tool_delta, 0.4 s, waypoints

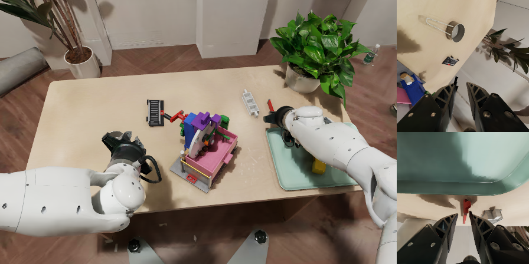R 291 785 587, -8 70 71, -99 0 -11, 23. L -179 614 375, -9 46 88, -65 -70 30, 19. Camera 816, 0 85 53, 100 0 0

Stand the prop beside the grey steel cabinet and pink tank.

R501501519500500500499 L500500500500500500501
